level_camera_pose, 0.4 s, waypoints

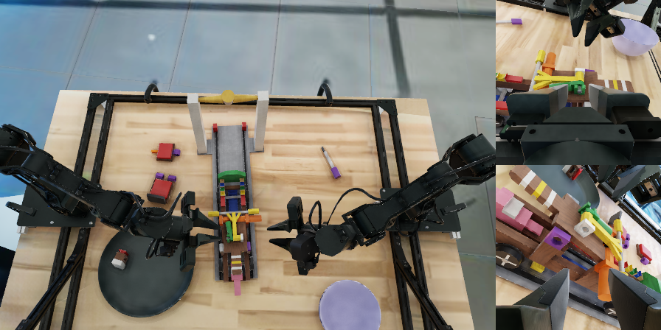R 81 906 210, -89 45 12, -19 -59 78, 28. L -59 889 210, 90 44 -1, 8 -18 -98, 25. Camera 1037, 2 92 40, 100 -2 0
R520726303411545512481441578028 L485722302590544499508482402025

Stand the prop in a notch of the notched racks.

R520728302410542508484451586029 L482723305593537504525446420025
